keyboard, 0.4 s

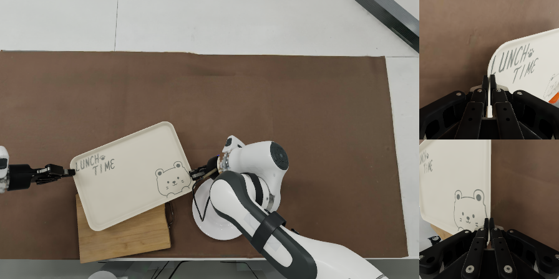R -40 786 6, -63 77 -11, 72 63 30, 5. L -455 786 7, 64 76 9, 71 -63 32, 5. Camera 872, 2 99 16, 100 -2 0

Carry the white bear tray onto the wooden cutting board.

R> a17 s45 e2 x5 L> a16 f1 s33 e2 x5
